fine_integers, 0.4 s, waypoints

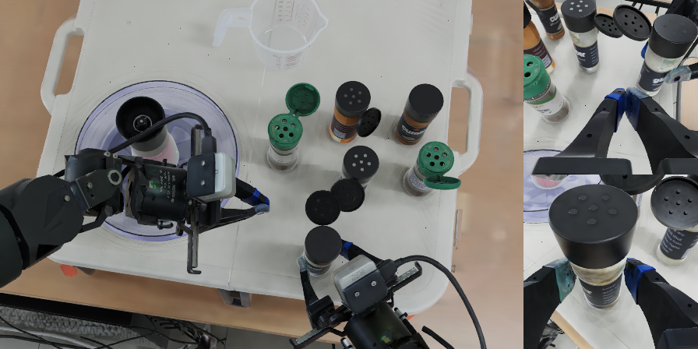R 234 -82 66, 72 60 -34, 64 -77 -1, 38. L 269 -12 105, 14 -89 -43, -99 -16 1, 0. Camera 58 -42 911, 29 5 -96, 16 -99 0
23395,-8206,6583,-21603,-7751,-15058,3751,26872,-1204,10546,16703,-14146,10498,0

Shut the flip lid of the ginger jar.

23384,-8215,6564,-21614,-7748,-15048,0,27219,-4459,9396,16551,-14153,10565,0
